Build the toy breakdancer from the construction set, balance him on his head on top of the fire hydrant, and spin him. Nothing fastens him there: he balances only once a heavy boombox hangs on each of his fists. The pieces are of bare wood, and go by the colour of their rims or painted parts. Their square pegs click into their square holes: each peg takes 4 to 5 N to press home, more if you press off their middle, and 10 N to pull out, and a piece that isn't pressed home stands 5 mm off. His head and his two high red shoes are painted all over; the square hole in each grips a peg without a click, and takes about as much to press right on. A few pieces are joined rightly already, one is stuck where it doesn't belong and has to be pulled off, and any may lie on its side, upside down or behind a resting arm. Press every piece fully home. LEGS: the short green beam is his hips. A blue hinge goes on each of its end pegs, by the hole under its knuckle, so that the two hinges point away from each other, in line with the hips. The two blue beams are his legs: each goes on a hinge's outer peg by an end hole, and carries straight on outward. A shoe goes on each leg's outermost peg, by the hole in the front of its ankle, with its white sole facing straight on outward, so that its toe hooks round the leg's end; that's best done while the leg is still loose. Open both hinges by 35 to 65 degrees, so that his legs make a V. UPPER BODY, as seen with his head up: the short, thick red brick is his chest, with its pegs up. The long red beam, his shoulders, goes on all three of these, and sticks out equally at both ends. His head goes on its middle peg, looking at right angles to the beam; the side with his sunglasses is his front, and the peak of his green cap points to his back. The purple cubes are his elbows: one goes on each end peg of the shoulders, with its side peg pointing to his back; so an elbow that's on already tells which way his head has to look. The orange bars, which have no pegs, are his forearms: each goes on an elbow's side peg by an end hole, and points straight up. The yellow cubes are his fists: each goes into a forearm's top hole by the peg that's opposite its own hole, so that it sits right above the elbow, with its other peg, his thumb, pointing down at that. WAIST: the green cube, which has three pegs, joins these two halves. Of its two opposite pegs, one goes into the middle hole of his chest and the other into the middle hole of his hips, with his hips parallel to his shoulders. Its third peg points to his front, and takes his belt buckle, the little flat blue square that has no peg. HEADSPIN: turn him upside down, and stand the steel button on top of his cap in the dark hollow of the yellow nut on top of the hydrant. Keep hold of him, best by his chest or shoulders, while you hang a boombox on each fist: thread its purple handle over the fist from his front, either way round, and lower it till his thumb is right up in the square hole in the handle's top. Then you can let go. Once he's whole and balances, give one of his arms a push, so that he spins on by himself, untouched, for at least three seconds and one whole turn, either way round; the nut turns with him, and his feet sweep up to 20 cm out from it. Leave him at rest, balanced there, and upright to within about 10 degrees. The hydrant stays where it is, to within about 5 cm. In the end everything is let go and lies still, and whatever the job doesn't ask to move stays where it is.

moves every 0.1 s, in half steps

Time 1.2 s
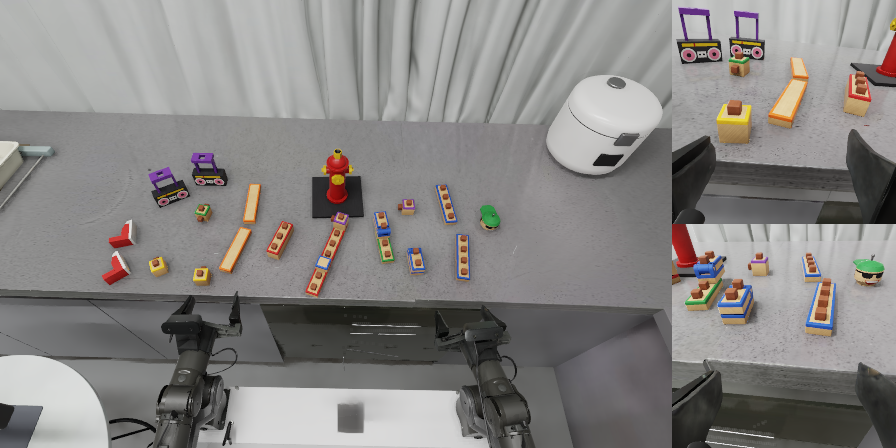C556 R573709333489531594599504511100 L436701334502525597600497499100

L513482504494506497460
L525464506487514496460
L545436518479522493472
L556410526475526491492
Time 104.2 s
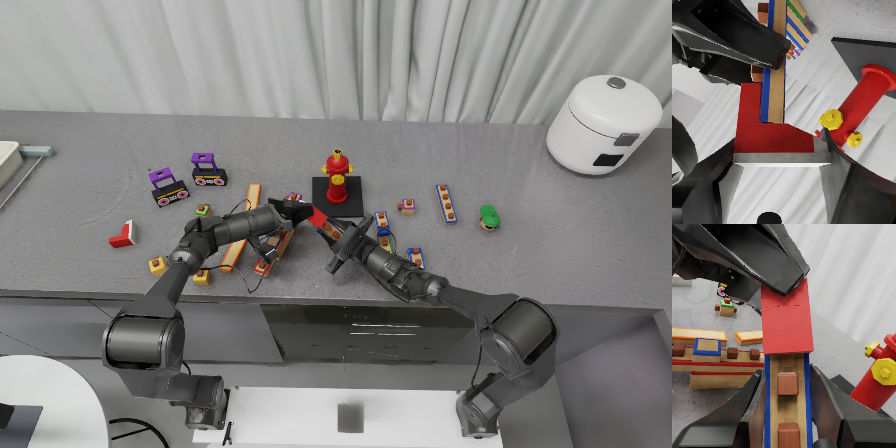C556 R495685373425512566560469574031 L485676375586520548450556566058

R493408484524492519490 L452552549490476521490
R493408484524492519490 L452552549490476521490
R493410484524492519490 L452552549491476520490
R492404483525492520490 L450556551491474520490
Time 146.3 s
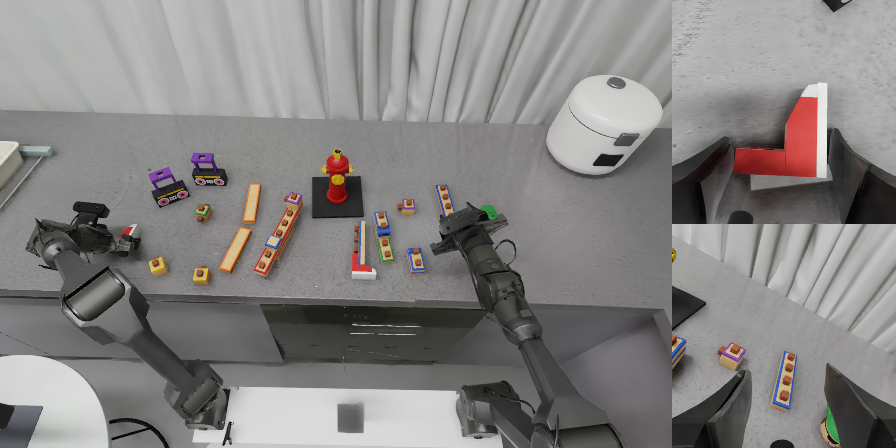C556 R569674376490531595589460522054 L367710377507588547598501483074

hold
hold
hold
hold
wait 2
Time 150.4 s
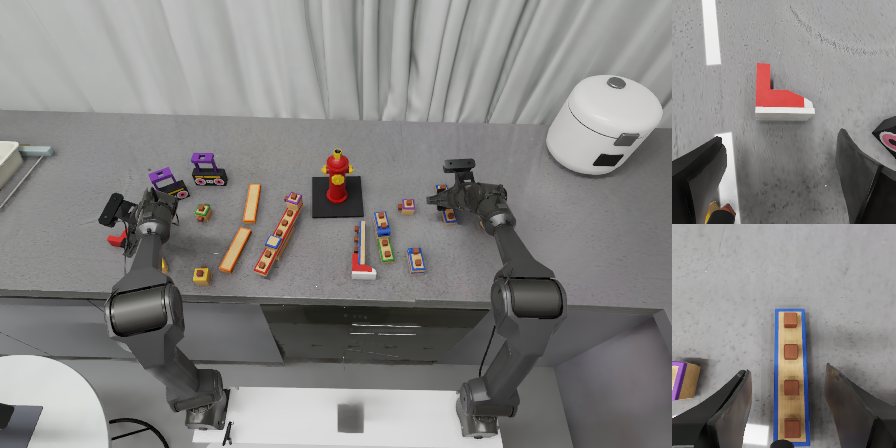C556 R578705408496579561600499507054 L382697376444580521524491597084

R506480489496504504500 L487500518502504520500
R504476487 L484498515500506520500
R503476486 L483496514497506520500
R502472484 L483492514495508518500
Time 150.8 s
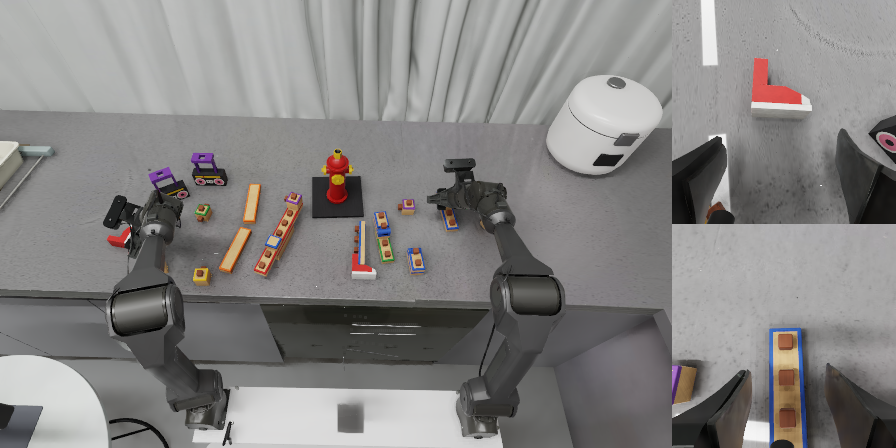C556 R578705409496580560600500506054 L383698376443579523522488597084

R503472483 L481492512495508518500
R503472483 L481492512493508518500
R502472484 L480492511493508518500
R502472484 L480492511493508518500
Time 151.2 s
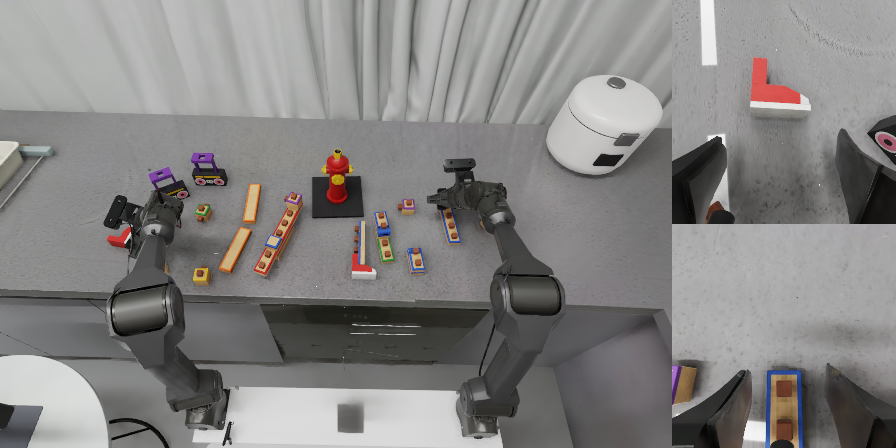C556 R578705409496580560600500506054 L383698377443579523522488597084

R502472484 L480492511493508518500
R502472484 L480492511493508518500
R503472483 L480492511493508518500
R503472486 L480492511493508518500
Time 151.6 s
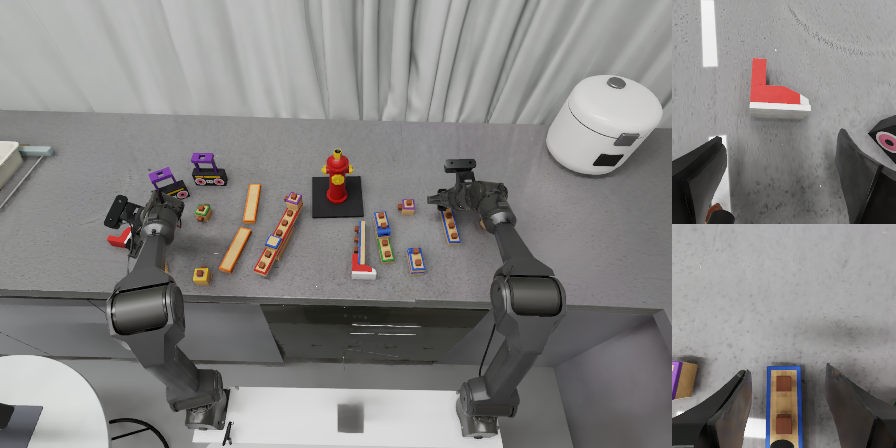C556 R578705408496581559600501505054 L383698377442578523523489597084

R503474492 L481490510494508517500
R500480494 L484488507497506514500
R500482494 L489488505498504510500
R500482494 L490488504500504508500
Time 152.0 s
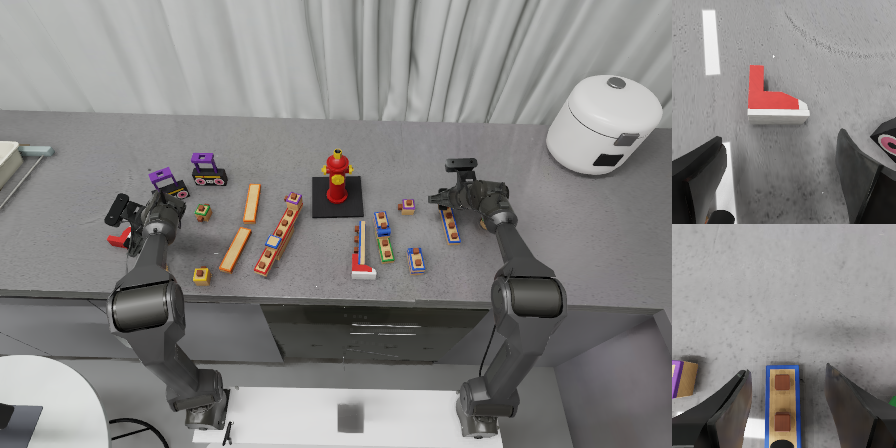C556 R579704408497581559600501505054 L382698377440577522525491596084

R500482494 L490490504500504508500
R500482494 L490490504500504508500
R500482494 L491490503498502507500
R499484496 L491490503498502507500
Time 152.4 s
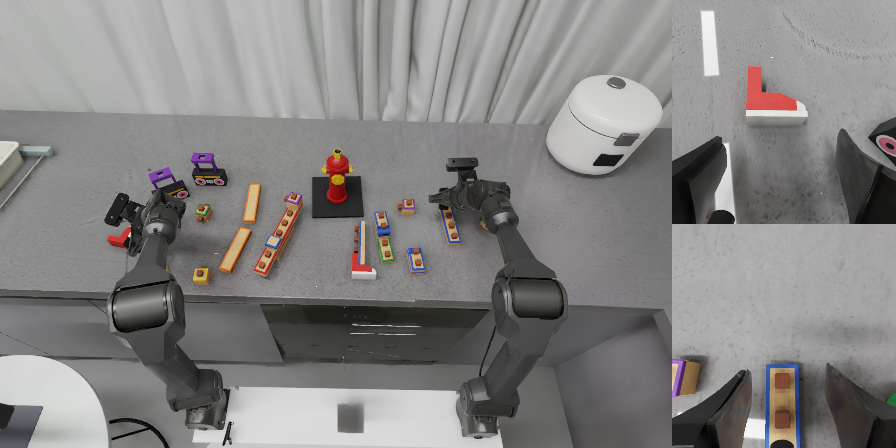C556 R579703407496580559600501505054 L382698378440577523525491596084

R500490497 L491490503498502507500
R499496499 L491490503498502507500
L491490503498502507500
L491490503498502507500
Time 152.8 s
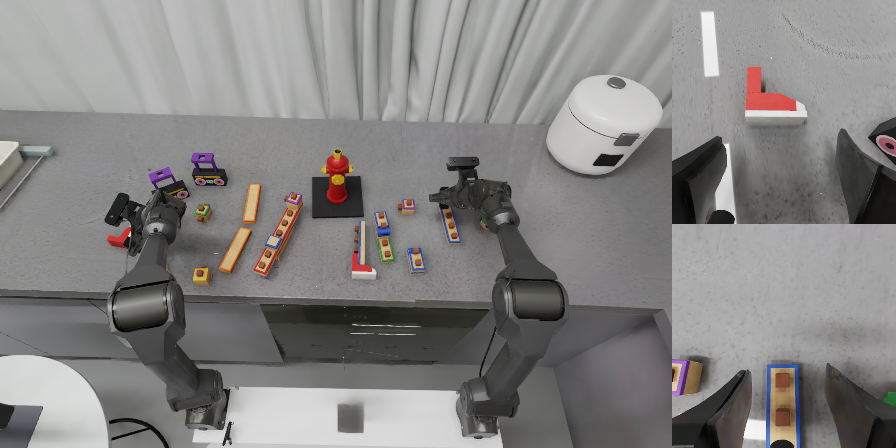C556 R579702407496580560600501505054 L382698378439576523526491596084

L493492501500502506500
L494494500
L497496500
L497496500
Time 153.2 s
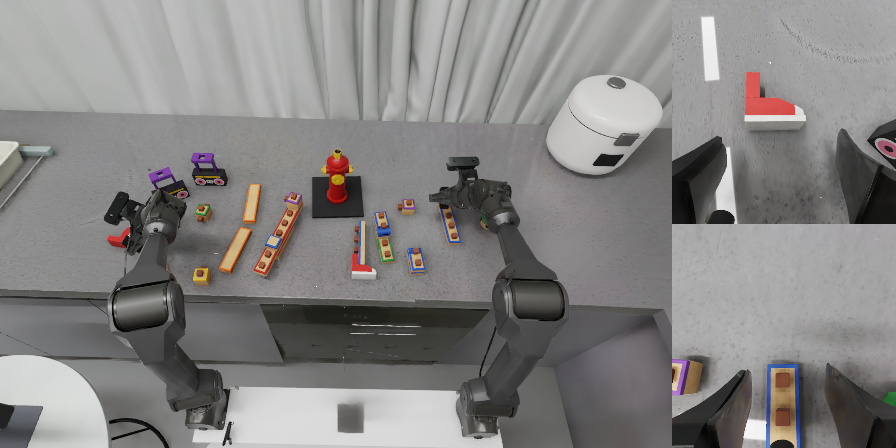C556 R579702407496580560600501505054 L381697378438575523527492596084

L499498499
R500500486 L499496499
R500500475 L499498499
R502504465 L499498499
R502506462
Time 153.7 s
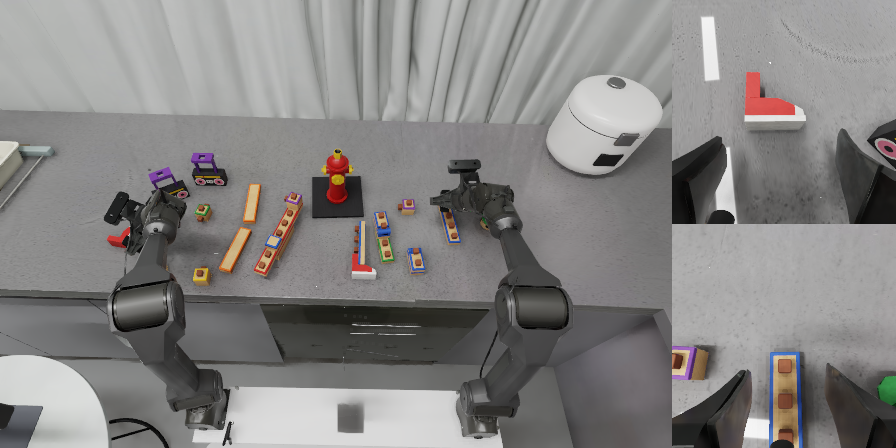C556 R578701403496580560600502505054 L381697378438575523526492596084

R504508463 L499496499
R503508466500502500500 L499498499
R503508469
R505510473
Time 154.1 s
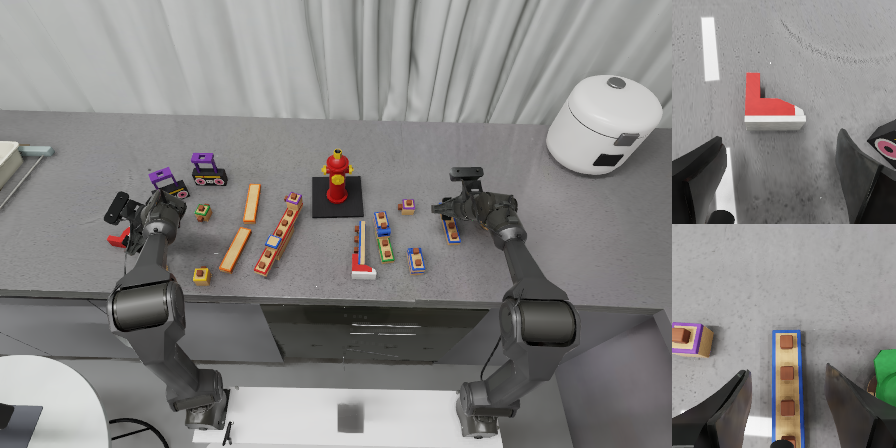C556 R578700397496580560600502505054 L381697378438575523526492596084

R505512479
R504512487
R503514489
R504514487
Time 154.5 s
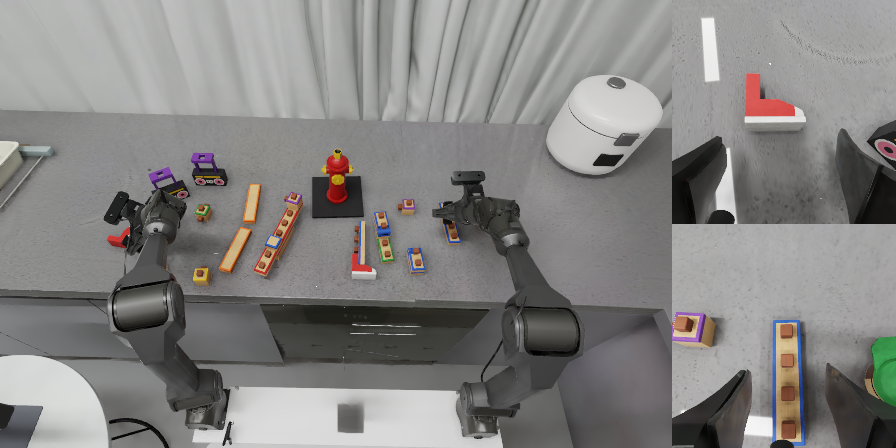C556 R578700394496580560600502504054 L381697378438575523527492596084

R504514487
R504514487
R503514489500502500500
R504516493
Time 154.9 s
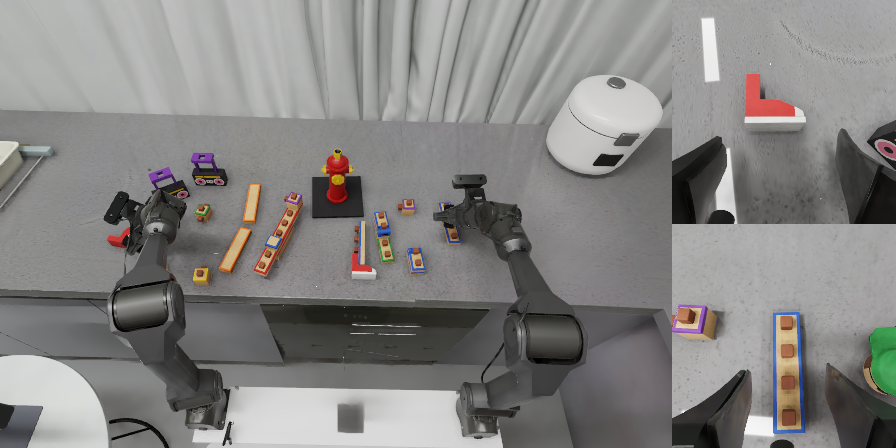C556 R578699391496579561600502504054 L381697378438575523527492596084

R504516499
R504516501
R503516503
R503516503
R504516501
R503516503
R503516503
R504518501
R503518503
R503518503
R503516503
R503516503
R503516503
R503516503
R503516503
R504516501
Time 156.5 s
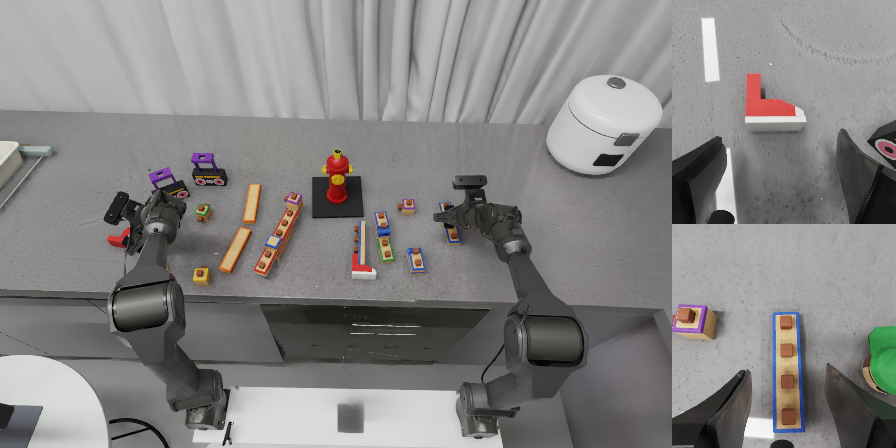C556 R579699391496579561600502504054 L381697378438575523527492596084

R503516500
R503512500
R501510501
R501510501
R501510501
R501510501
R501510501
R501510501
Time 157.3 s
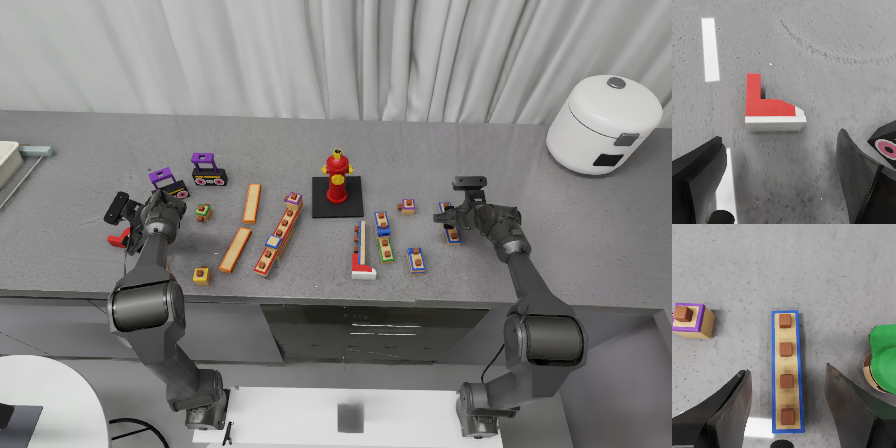C556 R579700391496579561600502504054 L381697378438575523527492596084

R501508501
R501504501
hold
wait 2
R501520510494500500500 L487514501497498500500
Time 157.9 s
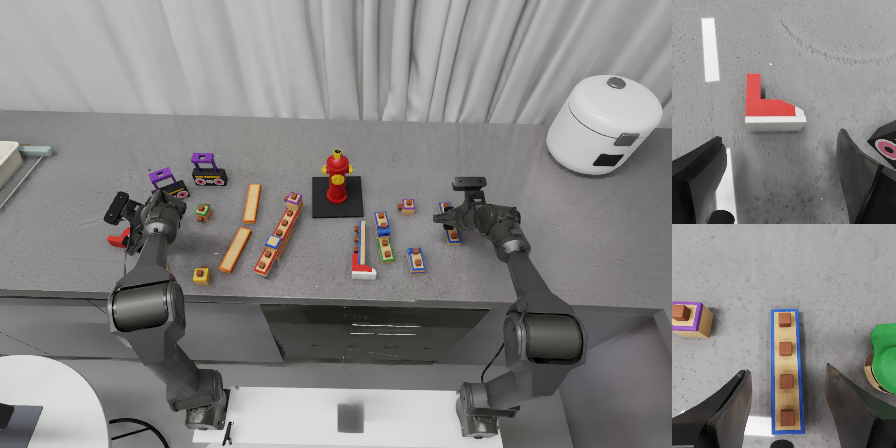C556 R579701391496580560600502503054 L381697378438575523527492596084

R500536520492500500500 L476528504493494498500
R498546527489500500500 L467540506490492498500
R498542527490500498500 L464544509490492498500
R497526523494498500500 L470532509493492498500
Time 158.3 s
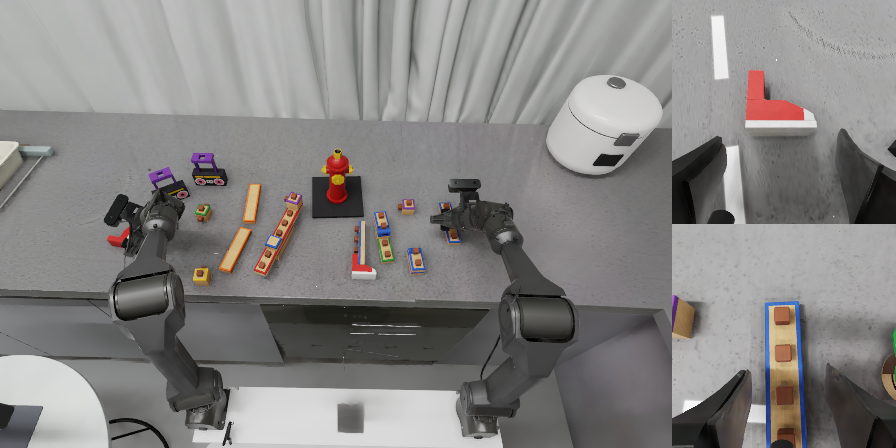C556 R579710394496584554600503502054 L378703379438577517524497597084

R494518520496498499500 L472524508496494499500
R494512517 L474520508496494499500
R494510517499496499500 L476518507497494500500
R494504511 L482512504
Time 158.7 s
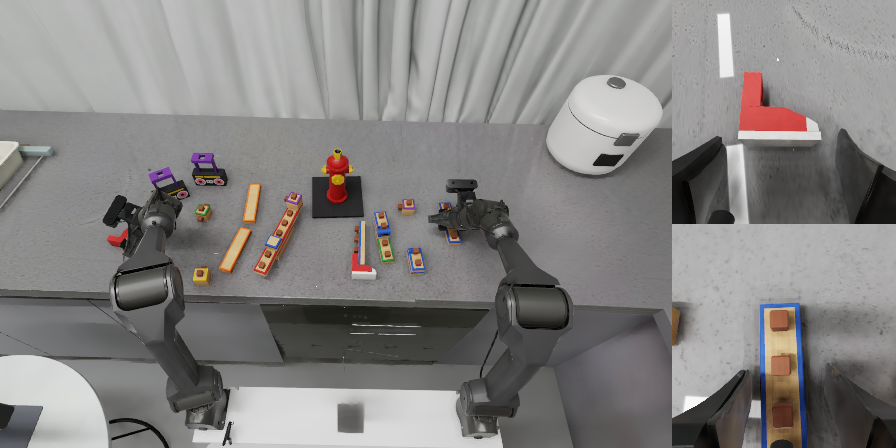C556 R579714397496585552600503502054 L375706380438577514522499598084

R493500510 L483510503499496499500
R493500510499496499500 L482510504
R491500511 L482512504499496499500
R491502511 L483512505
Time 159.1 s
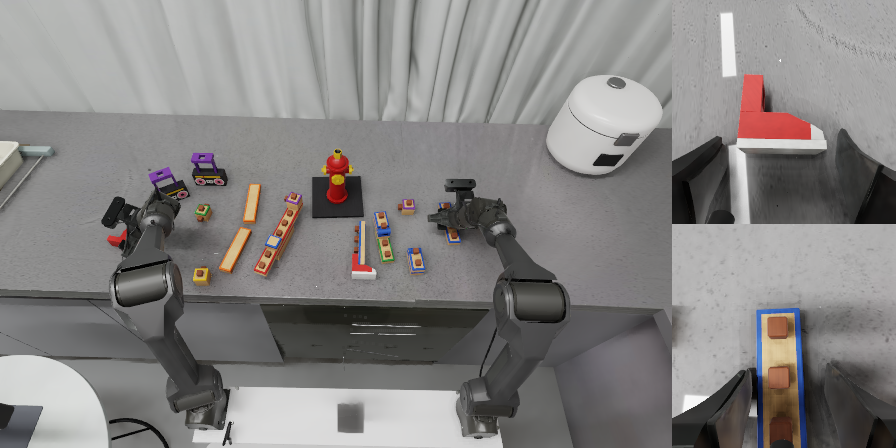C556 R579716399496586551600503502054 L373708380438578513521500598084

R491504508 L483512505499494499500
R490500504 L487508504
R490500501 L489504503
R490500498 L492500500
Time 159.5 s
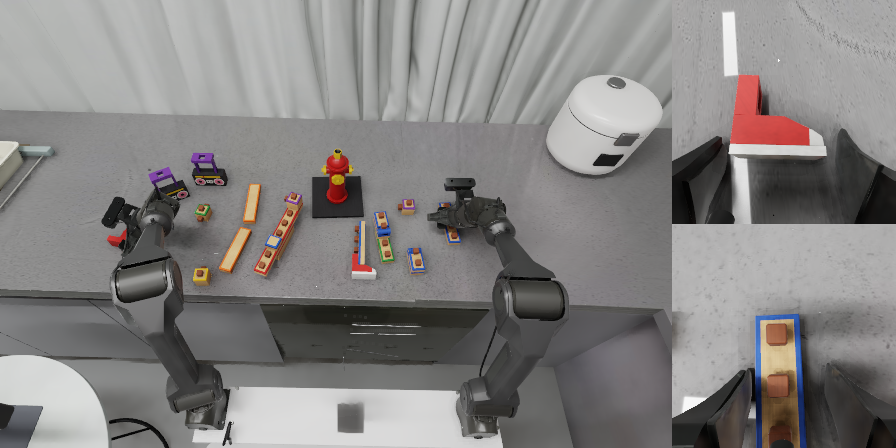C556 R579716400497585552600503502054 L372709381438578512520501598084

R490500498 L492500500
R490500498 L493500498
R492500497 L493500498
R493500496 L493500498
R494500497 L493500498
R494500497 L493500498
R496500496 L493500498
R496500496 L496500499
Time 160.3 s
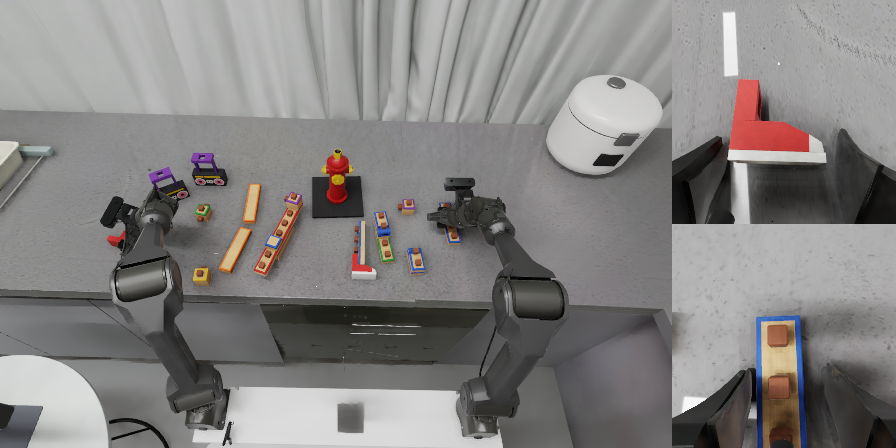C556 R579716400497585552600503502054 L371709381438578512519500598084

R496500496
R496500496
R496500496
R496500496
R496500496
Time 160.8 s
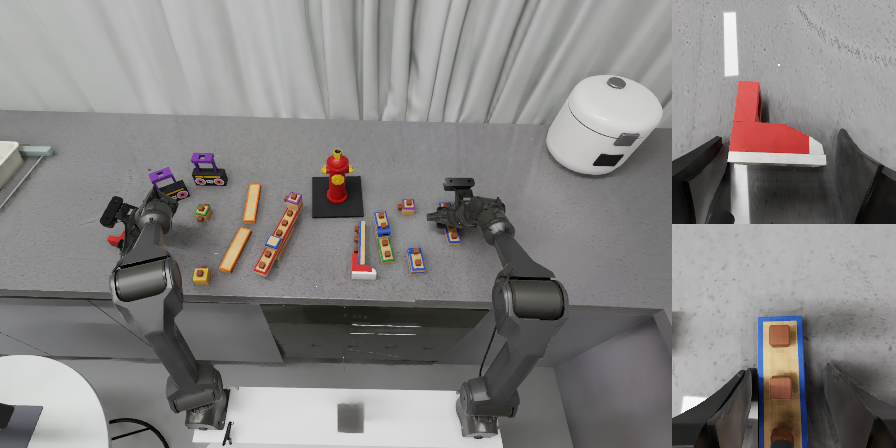C556 R579716400496585552600502503054 L371709381438578512519500598084

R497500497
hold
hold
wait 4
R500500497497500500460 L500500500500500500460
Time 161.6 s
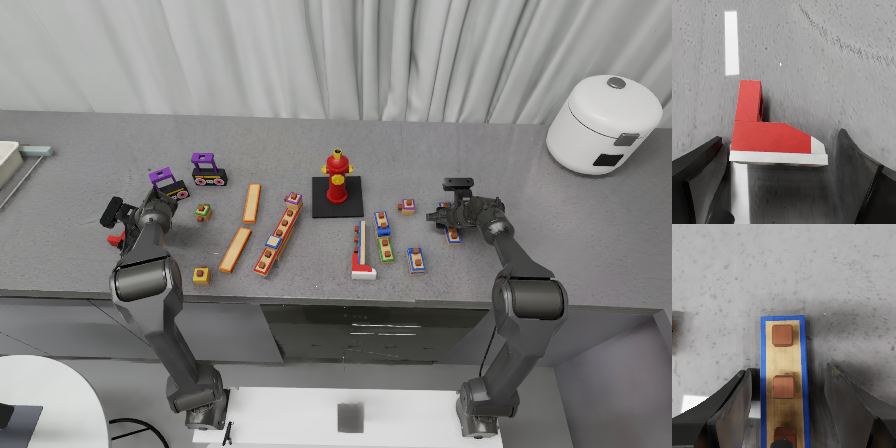C556 R578716400496586552600502504047 L371709381438578511518500598077

R500500497497500500460 L500500500500500500460
R501500499499502501460 L500500500500500500460
R506500500500502500469 L500500500500500500460
R506500500500502500469 L500500500500500500460
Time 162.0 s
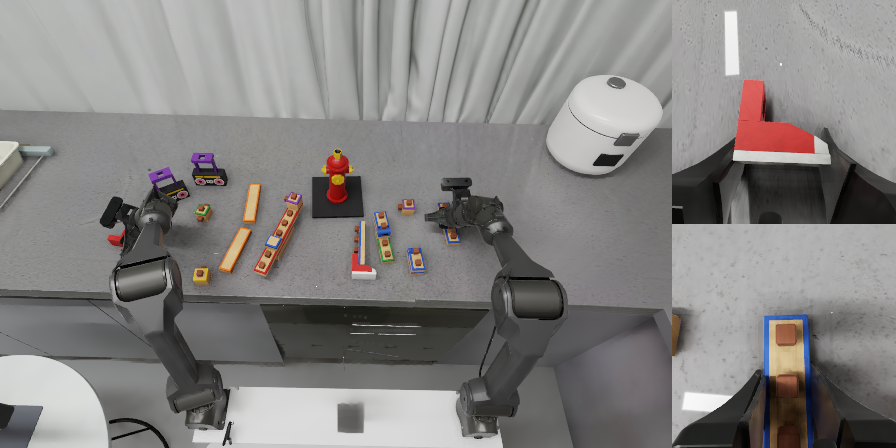C556 R577716399495586551600503504031 L371709381438578511518500598057

R506500500500502500469 L500500500500500500460
R506500500
R506500500
R506502500
R506500500
R506500500
R506500500
R506500500
R506500500
R506500500
R504500501
R504500501
R503500500
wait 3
R503490500 L500462503501504501490
R503478500 L500422506500506503490
R503462500 L501396533504526513490
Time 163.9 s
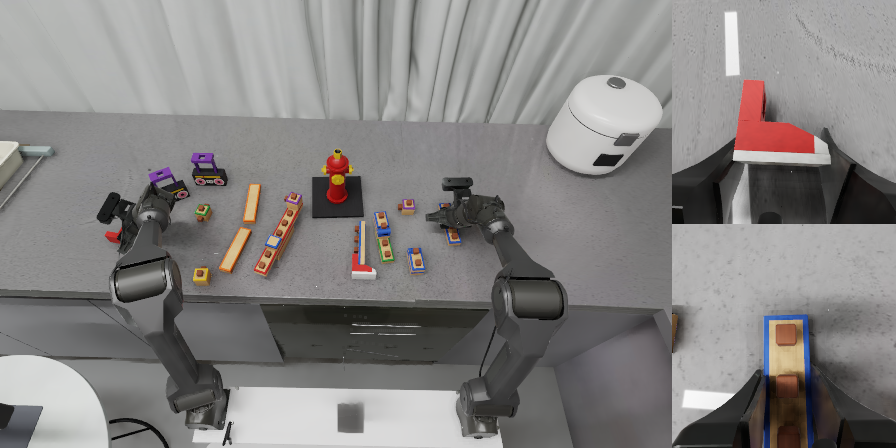C556 R578716399496587549600502504031 L371704382438578512520501598057

R499446501 L502384557508546523490
R489436503507494502490 L507384574509558530490
R479430504511490500490 L510380582512564536490
R470434504513486502490 L517370584512564541490
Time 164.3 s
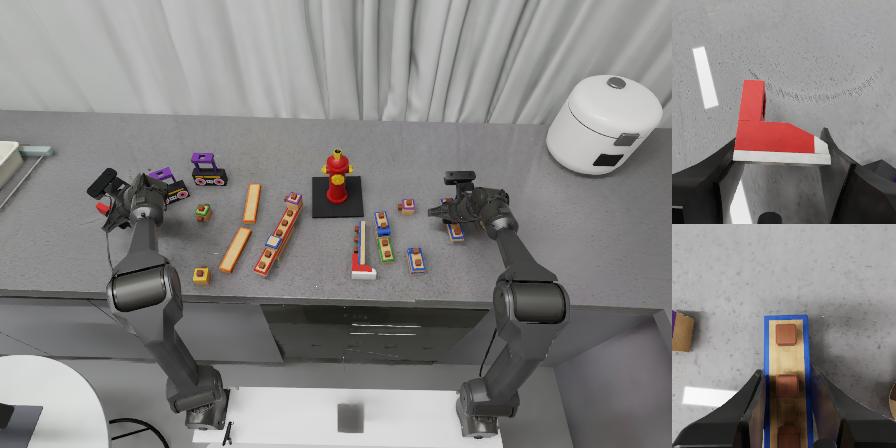C556 R578709399495587549600502506031 L371689390435569530544502590057

R465438504513482502490 L524362582513564546490
R458442502514480503490 L533354577513564548490
R452442502514478503490 L540350573513562551490
R450444501514478503490 L547344566513560554490
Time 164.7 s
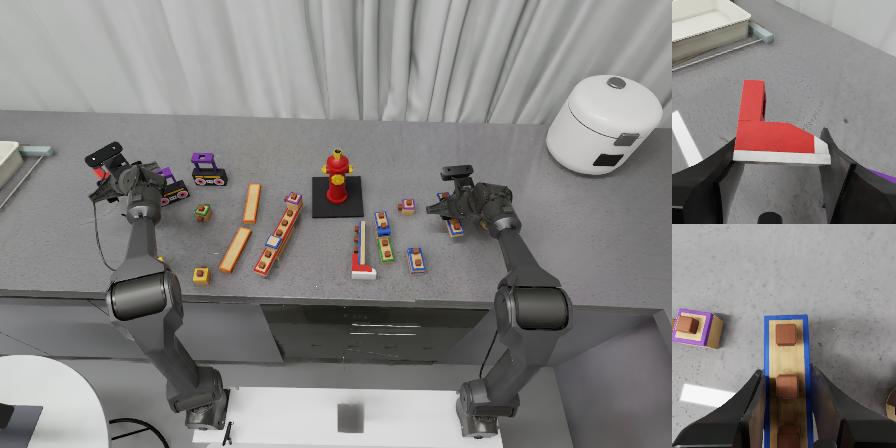C556 R574703398491585552599501515031 L374672400433554552567513573057

R450446501514478503490 L554340562516560557490
R452448499514478503490 L563336553517558558490
R451452498513478504490 L567334546517554561490
R451454498514478506490 L574332537519552563490
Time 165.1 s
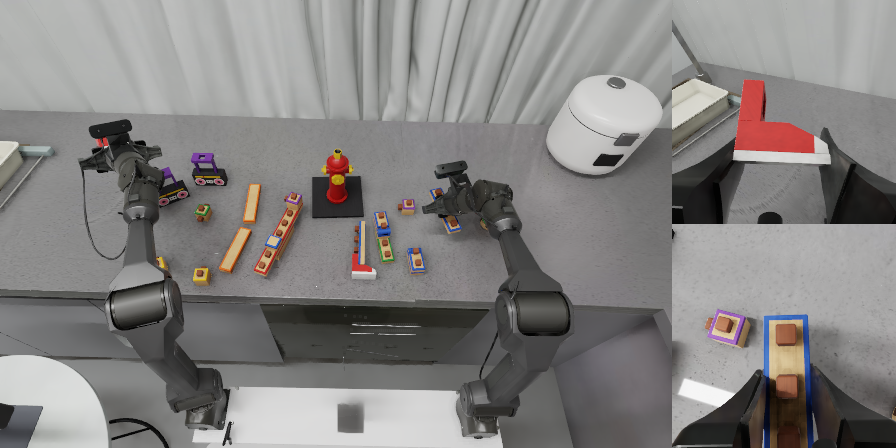C556 R569698398485583553597501526031 L380653407437534570578532554057

R449456496514478506490 L579330530519550565490
R449456496514478506490 L587330521519548565490
R449458493513480504490 L595332514521546565490
R448460492513480504490 L607338510527550560490
